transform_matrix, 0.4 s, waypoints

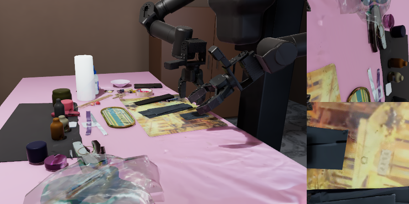R 170 5 51, 1 0 -100, 23 -97 0, 108. L 268 220 112, 80 -14 -59, -17 -99 1, 108. Camera 619 1014 407, -26 -92 -30, -96 27 0
right matrix: 0.973 0.232 0.006 0.170 0.232 -0.973 -0.002 0.005 0.006 0.003 -1.000 0.051; gripper: 0.108
left matrix: 0.580 -0.166 0.798 0.268 -0.090 -0.986 -0.139 0.220 0.810 0.009 -0.587 0.112; gripper: 0.108

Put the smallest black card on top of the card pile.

right matrix: 0.973 0.230 0.004 0.157 0.230 -0.973 -0.004 0.016 0.003 0.004 -1.000 0.048
